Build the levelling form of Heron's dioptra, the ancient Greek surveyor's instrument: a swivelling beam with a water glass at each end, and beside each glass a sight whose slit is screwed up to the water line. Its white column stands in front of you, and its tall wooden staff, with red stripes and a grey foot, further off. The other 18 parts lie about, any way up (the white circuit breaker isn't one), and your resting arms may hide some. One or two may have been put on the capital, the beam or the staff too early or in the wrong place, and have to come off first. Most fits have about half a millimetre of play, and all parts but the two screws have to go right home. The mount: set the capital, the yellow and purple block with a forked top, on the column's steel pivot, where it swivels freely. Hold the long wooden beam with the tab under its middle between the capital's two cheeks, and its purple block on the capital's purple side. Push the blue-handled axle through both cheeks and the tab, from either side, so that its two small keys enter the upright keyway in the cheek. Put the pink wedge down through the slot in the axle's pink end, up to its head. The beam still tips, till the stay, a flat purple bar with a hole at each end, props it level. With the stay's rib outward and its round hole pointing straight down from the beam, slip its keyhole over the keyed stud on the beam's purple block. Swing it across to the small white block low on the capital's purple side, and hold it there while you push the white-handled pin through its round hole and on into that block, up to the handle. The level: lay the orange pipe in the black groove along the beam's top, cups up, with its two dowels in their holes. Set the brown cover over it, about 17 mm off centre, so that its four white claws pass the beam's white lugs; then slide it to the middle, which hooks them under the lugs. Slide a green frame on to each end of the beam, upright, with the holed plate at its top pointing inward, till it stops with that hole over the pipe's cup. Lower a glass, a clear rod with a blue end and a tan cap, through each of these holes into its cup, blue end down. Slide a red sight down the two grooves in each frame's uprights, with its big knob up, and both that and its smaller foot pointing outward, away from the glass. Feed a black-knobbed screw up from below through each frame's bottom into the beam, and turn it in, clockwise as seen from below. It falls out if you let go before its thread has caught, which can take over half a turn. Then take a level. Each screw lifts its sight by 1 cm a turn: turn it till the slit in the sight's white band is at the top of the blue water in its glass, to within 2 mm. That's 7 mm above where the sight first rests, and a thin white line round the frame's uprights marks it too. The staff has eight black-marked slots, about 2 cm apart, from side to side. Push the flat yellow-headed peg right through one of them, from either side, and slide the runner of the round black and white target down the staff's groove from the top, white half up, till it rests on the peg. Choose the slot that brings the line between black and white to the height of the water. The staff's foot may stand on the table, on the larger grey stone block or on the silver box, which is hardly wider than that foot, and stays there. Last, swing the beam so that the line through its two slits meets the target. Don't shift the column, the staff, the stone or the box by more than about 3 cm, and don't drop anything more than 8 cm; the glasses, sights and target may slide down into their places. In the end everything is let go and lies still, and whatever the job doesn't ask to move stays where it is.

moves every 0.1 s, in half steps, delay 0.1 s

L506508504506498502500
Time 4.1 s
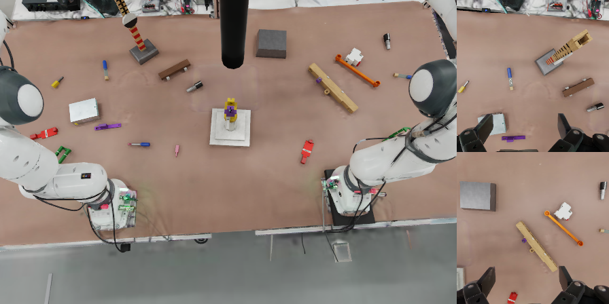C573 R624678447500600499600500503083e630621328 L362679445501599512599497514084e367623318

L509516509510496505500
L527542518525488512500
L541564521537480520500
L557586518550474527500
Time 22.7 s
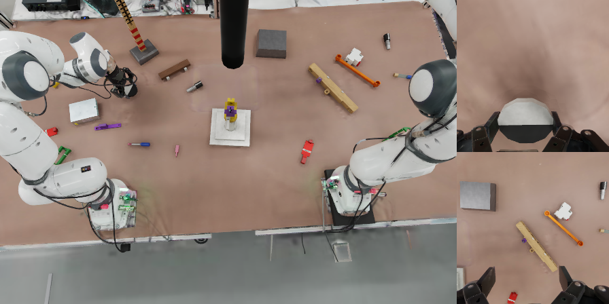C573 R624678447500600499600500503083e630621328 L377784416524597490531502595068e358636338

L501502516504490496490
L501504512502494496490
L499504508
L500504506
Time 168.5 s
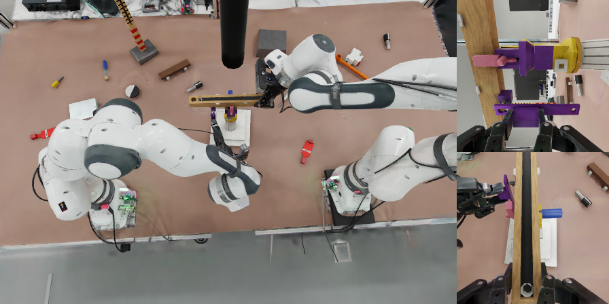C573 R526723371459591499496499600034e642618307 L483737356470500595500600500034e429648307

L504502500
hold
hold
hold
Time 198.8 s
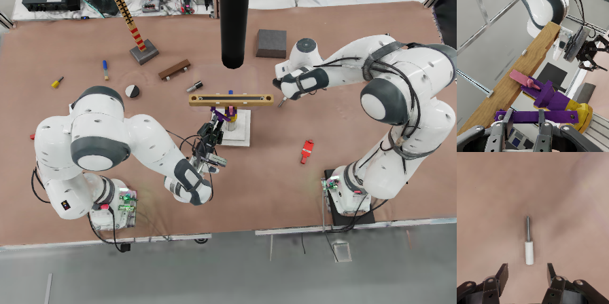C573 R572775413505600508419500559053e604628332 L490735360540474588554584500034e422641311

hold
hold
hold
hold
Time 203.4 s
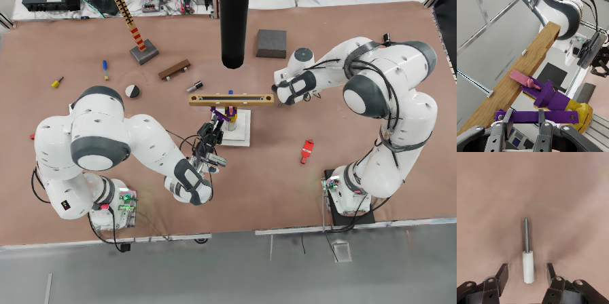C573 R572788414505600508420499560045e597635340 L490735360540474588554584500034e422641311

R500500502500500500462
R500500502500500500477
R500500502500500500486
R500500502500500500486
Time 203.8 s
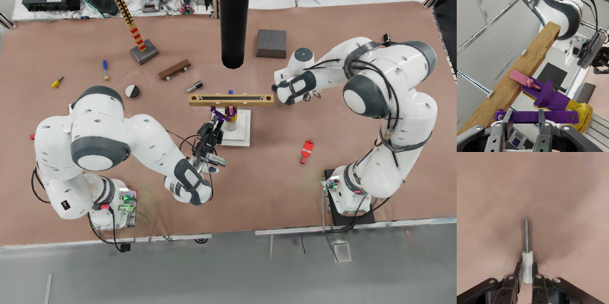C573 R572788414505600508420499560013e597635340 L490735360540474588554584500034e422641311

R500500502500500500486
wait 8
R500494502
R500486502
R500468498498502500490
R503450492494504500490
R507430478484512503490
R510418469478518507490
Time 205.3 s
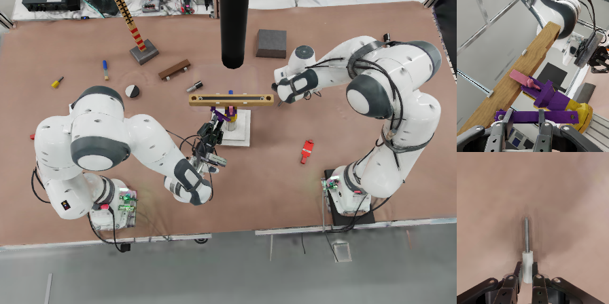C573 R572785413504600506421499561013e599633338 L490735360540474588554584500034e422641311

R509414452465532512490
R504416438455542515490
R493426427447550521490
R479436422442552522490
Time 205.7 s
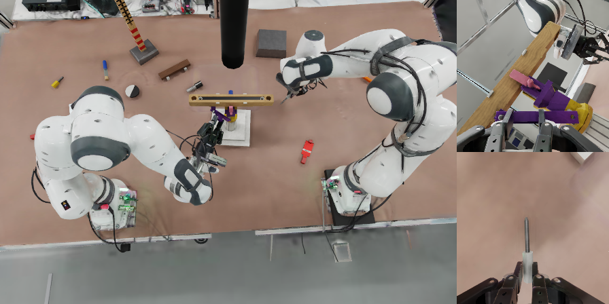C573 R573773406497599487429508570013e608627334 L490735360540474588554584500034e422641311

R467448422440554522490
R459454421439554520490
R451460423439556518490
R445462422437556518490
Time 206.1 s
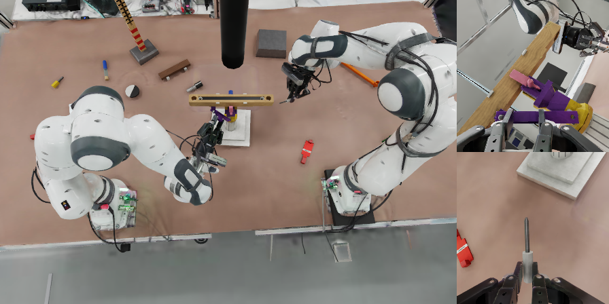C573 R569762391475587457449526582013e614625334 L490735360540474588554584500034e422641311

R439466424437556516490
R437472426435556516490
R433480426433556516490
R431488423433554516490
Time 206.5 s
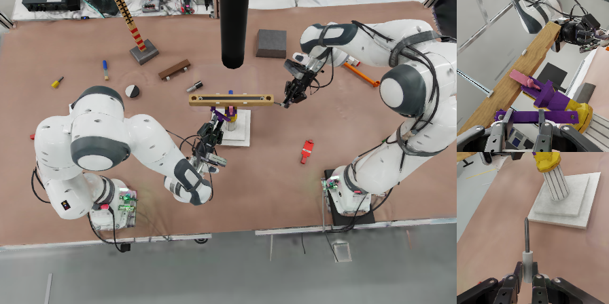C573 R560754381454569444465544582013e615626335 L490735360540474588554584500034e422641311

R427496421431554516490
R421498421431554514490
R415500418429554513490
R413500418429554513490
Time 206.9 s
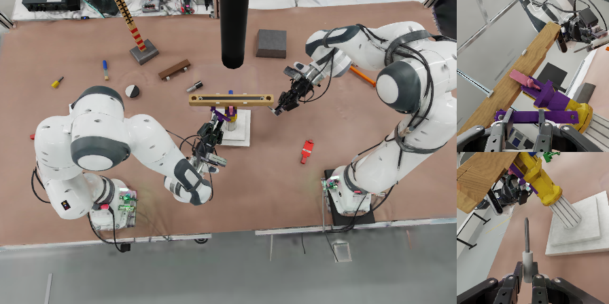C573 R546749368429538441480569569013e614627338 L490735360540474588554584500034e422641311

R409502418429552515490
R407504420429552515490
R401508421427552515490
R397514421427550515490
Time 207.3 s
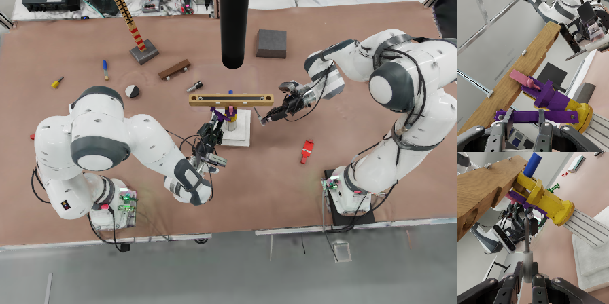C573 R532746357413513452485585551013e610630340 L490735360540474588554584500034e422641311

R391520421427548515490
R385528418429546513490
R386536427433542512490
R390540435439536512490
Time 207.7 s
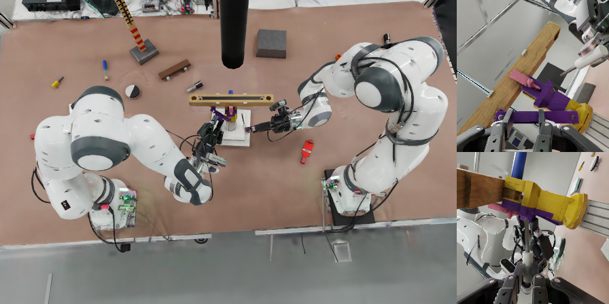C573 R513744346403489477483595525013e602635344 L490735360540474588554584500034e422641311

R414540460449528509490
R435540486460520505490
R461538508470512500490
R477534519478508499490
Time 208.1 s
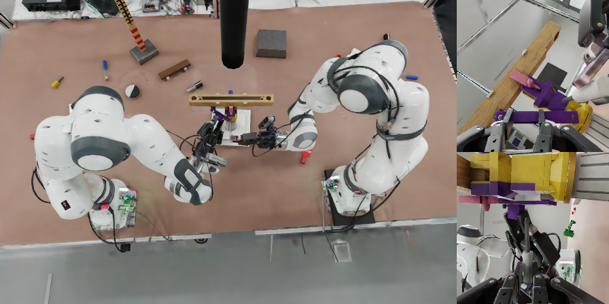C573 R500745340402479495479597508013e592642346 L490735360540474588554584500034e422641311

R489530513484504497490
R496528506486502497490
R498528500488500495490
R500530498488500495490
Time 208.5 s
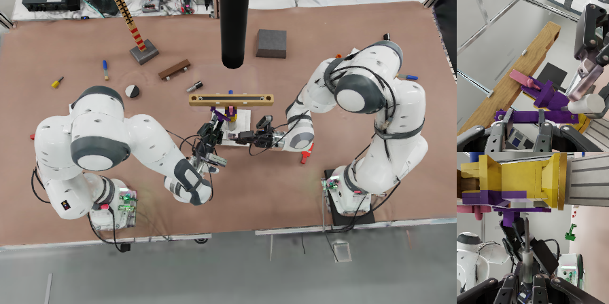C573 R498745342402478497478597506013e591643347 L490735360540474588554584500034e422641311

R500530498488500495490
R500530498488500495490
R500528498490500495490
R498522498494500498490
R496514498
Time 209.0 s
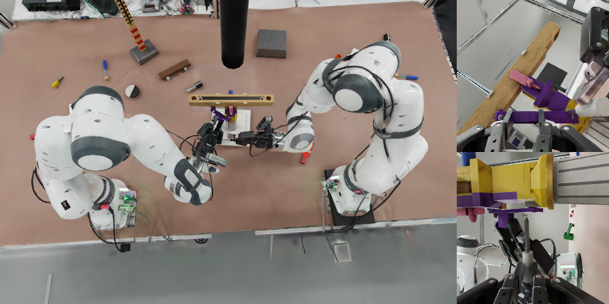C573 R498748342402479499479598501013e590644348 L490735360540474588554584500034e422641311

R496506498
hold
R498496498
R500494498
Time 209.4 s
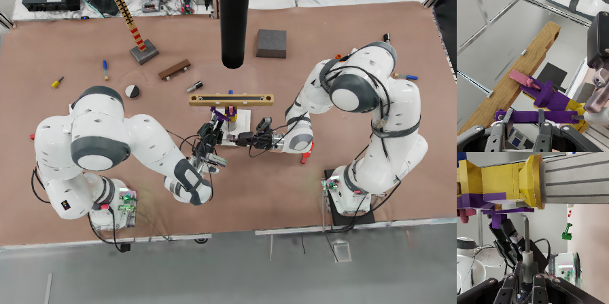C573 R498750342402480499480598500013e589646349 L490735360540474588554584500034e422641311

R502494498
R502494498
R502494500
R502496500
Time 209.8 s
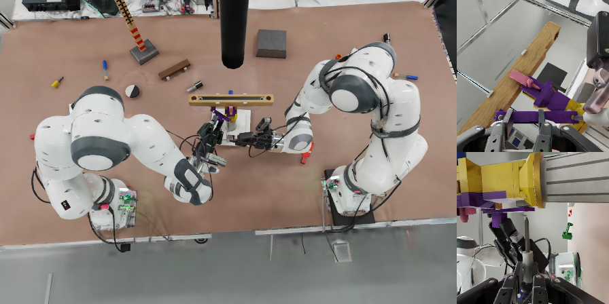C573 R498749342402479499479598501013e589646348 L490735360540474588554584500034e422641311

R502496500
R502496500
R502496498
R504496500
R504498504
R504498506
R504498506
R502498504
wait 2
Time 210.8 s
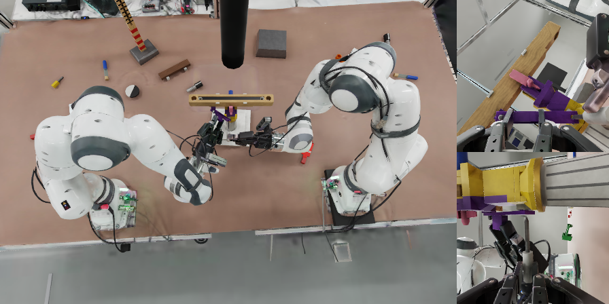C573 R498750343402480499480598501013e589646349 L490735360540474588554584500034e422641311

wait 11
R502500502
R502500504
R502500506
R501500508
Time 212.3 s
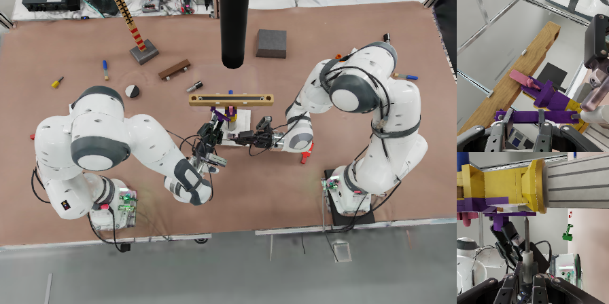C573 R498749343402479499479598501013e589646348 L490735360540474588554584500034e422641311

R499500510
R499500510
R499500512
R499502514
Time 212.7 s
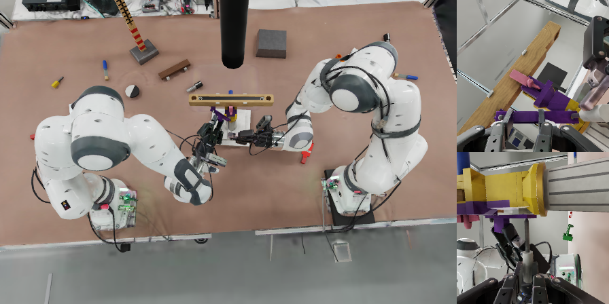C573 R498749344402479499479598500013e589646348 L490735360540474588554584500034e422641311

R499502512
R499502512
R499502512
R499502510
R499502510
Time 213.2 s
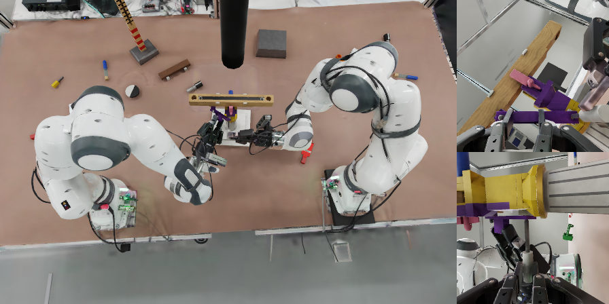C573 R498749345402479498479598500013e589646349 L490735361540474588554584500034e422641311

R499502508
R500500506
hold
hold
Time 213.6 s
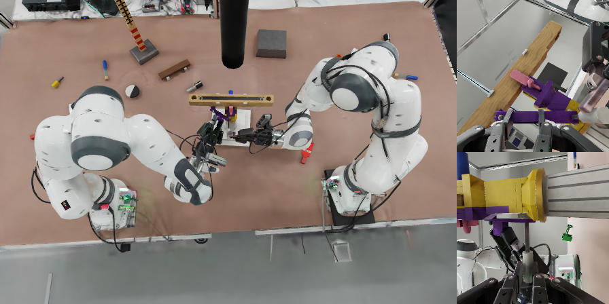C573 R498749346402480498480598501013e590646349 L490735360540474588554584500034e422641311

hold
R500500496
R500500496
R500500496
R500500496
R500500496
R500500496
R500500496 L500502500500500500514
R500500496 L500502500500500500514
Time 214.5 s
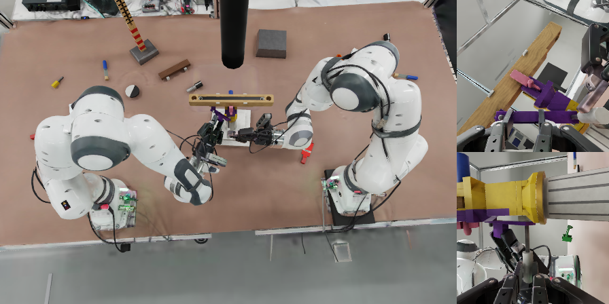C573 R498749346402480499480598501013e590646349 L490735360540474588555584500034e422641311

R500500496 L500502500500500500514
R500500496 L500502500500500500510
hold
L500496502
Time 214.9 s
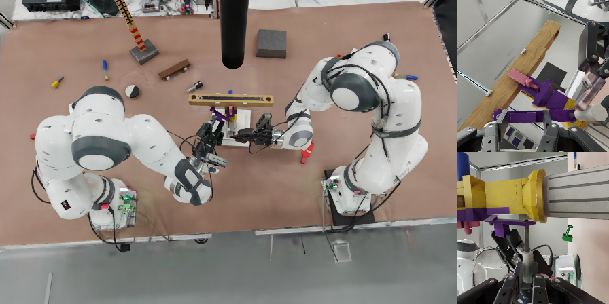C573 R498749346402480498480598501013e590646349 L489736360540474588554584500047e422642311

L502494502
L500494502
L500494502
L500496502
L500496502
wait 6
R500500504
R500500506
R499500508
R499500510
R499500512
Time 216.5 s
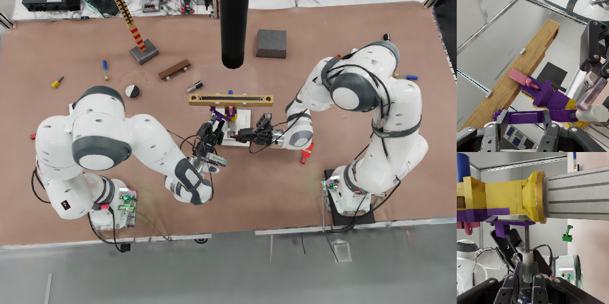C573 R498749346402480499480598500013e590646349 L490736361540474588554584500047e422642311

R499500512
R499500512
R497500512
R497500512
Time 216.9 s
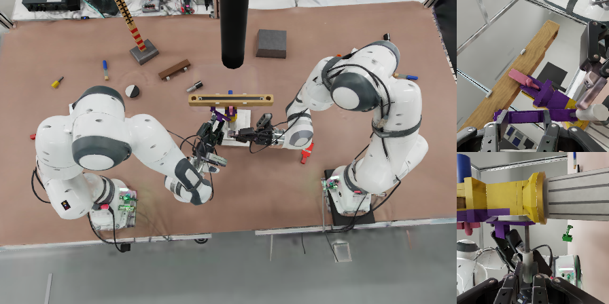C573 R499749346402480498480598500013e590646349 L490736361540474588554584500047e422642311

R497500512
R497500512
R497500512
R497500512
R495500512
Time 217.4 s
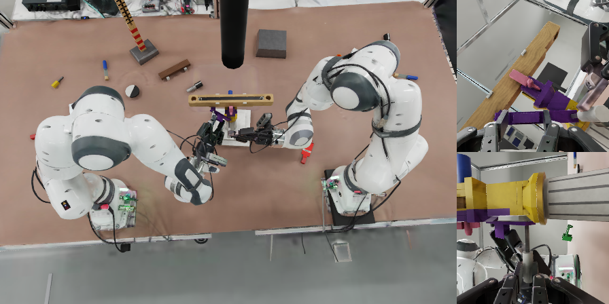C573 R499749346402480498480598501013e590646350 L490735361540474588555584500047e422642311

R497498510
R497498510
hold
R498498496
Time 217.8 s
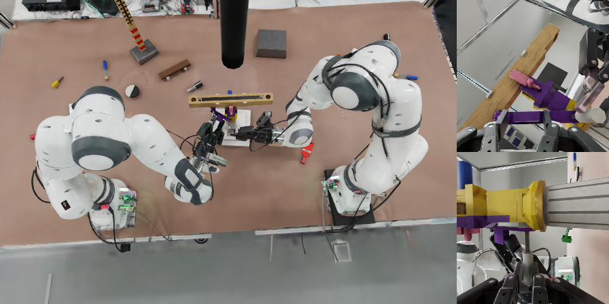C573 R498749348402480498480598501013e590646350 L490735361540474588555584500047e422642311

R498498494
R498498494
R498498494
R498498494
R498498494
R498498494
R498498494
R498498494
R498498496
R498500496
R498500496
R500500504498498500490
R499500510
R501500518
R500500524
R502500530500496498490
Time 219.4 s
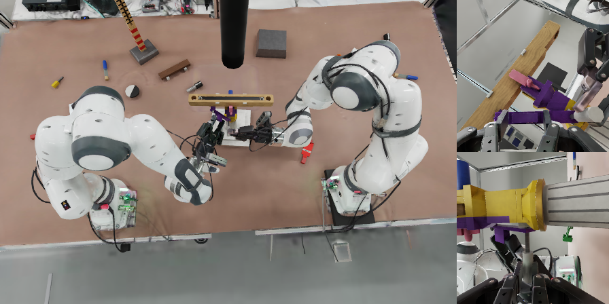C573 R498749348402480498480598499013e590646350 L490735361540474588554584500047e422642311

R504502536
R504502538
R505502544
R503502550502496498490
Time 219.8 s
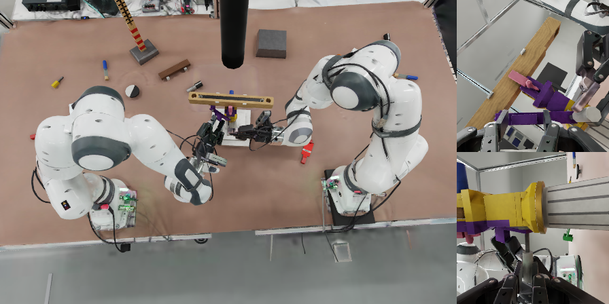C573 R498749349402479497479598498013e590646350 L490735361540474588554584500047e422642311

R504502558
R502502558
R500502558
R500502558
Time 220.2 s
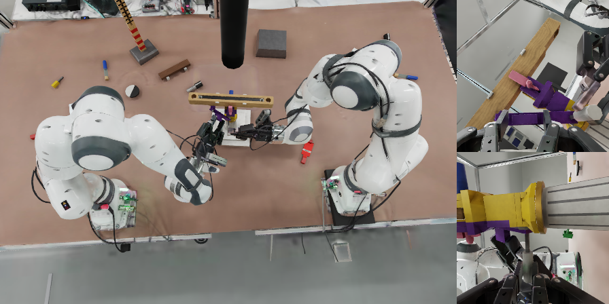C573 R499749349402479494479598498013e591646350 L490735361540474588555584500047e422642311

R500502558
R500502558
R500502558
R500502558
R500502558
R500502558
R500502558
R500502558
R500502558
R500502558
R500500500500500500490
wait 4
R498500504502504500490
R495502508502508498490
R493502512504510498490
